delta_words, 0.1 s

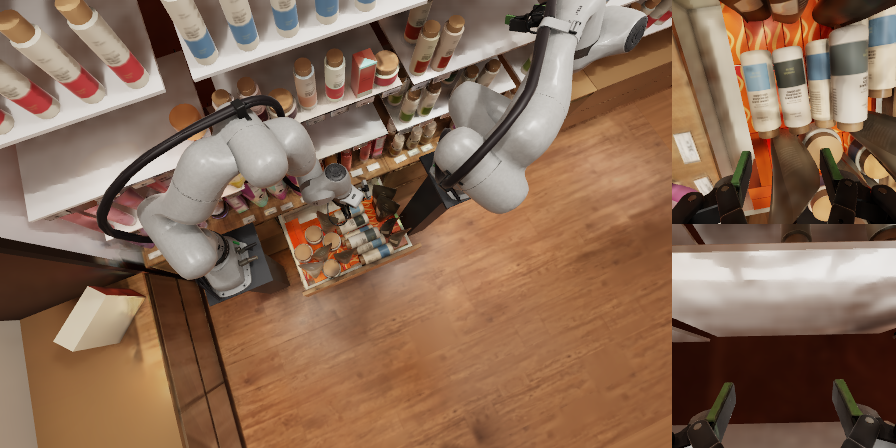R 549 727 838, -33 53 78, -92 1 -39, 91. L 31 1254 392, 11 99 -5, 28 -8 -96, 68. Camera 1120, 0 97 25, 100 1 0

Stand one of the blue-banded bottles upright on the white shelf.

R right 0 L right 4 down 37 away 18 tipaway 3 ccw 2 tipright 1 open 1
